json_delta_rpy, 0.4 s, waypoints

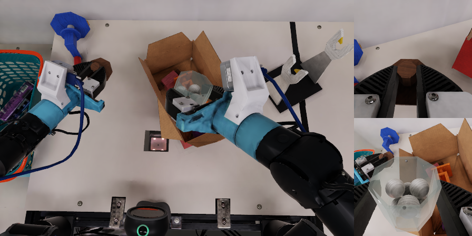R 285 -51 258, 61 54 -58, 32 -84 -44, 66. L 397 185 130, 82 -40 -40, -43 -90 0, 21. Camera 110 -32 700, 27 1 -96, 1 -100 -1

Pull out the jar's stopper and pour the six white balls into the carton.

{"right": {"position": {"x": 7.5, "y": 0.2, "z": 13.6}, "rotation": {"roll": 1.3, "pitch": 2.4, "yaw": -7.7}, "grip": 0.26}, "left": {"position": {"x": -35.5, "y": 10.5, "z": -42.2}, "rotation": {"roll": 1.5, "pitch": 3.2, "yaw": -6.8}, "grip": 0.00}}
